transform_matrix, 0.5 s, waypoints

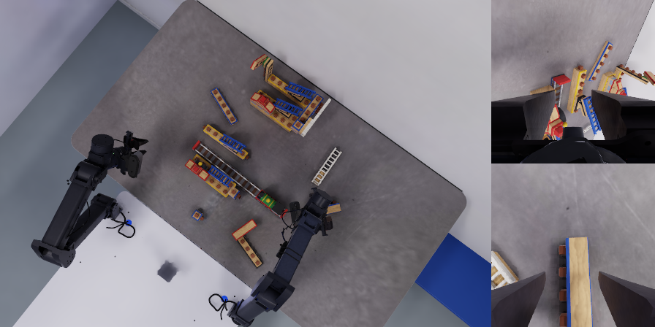R 491 -328 66, 41 -30 -86, -67 -74 -5, 60. L 265 314 180, 68 -21 -70, 73 16 66, 40. Camera 296 -116 1526, 10 9 -99, 61 -79 -1
right matrix: 0.625 -0.666 0.408 0.491 -0.596 -0.744 -0.302 -0.328 0.505 -0.055 -0.861 0.066; gripper: 0.060
left matrix: 0.021 0.734 0.679 0.265 0.964 0.165 -0.208 0.314 -0.264 0.659 -0.704 0.180; gripper: 0.040

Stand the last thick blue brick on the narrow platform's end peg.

right matrix: 0.637 -0.661 0.396 0.487 -0.589 -0.749 -0.304 -0.329 0.497 -0.039 -0.867 0.061
left matrix: 0.028 0.728 0.685 0.265 0.963 0.165 -0.215 0.313 -0.270 0.665 -0.697 0.183
